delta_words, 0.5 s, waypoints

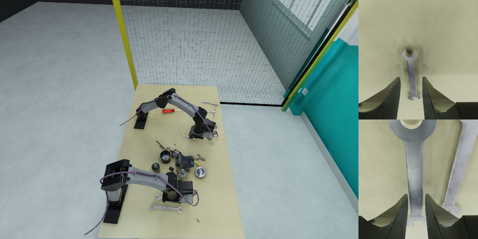R -64 1022 273, 1 100 0, -10 0 -99, 18. L 93 1036 696, -4 100 2, -30 1 -95, 23. Camera 1057, 0 77 63, 100 -1 0

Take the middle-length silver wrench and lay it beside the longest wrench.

R left 11 down 21 near 1 tipleft 2 close 18 L right 2 down 10 tipnear 1 ccw 1 tipright 1 close 1
